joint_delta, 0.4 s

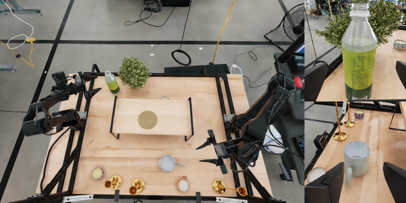R joints 55 56 32 -8 37 20, -175 -201 198, -18 88 -43, 98 22 3, 45. L joints 103 61 13 8 75 39, 217 335 149, 41 -90 -15, -91 -41 2, 80. Camera -253 8 928, 42 1 -91, 1 -100 0

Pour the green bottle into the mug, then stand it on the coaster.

R500500500500500500501 L439541470679452383500
